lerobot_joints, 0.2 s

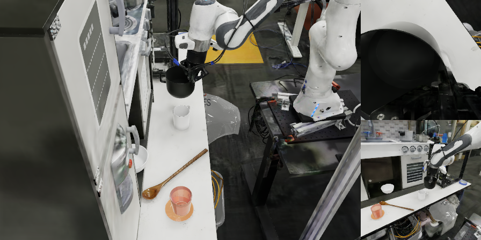R joints 1 1 -1 -130 4 138 -46, 552 1 191, 12 4 -99, -65 76 -5, 4. Camera 741 1086 1069, -9 -71 -70, -99 13 0
{"j1.pos": 0.9, "j2.pos": 1.4, "j3.pos": -1.5, "j4.pos": -130.1, "j5.pos": 4.3, "j6.pos": 138.1, "j7.pos": -46.2, "grip.pos": 4}

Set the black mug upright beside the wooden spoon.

{"j1.pos": 3.6, "j2.pos": 4.4, "j3.pos": 0.9, "j4.pos": -126.3, "j5.pos": 2.0, "j6.pos": 137.5, "j7.pos": -36.6, "grip.pos": 0}
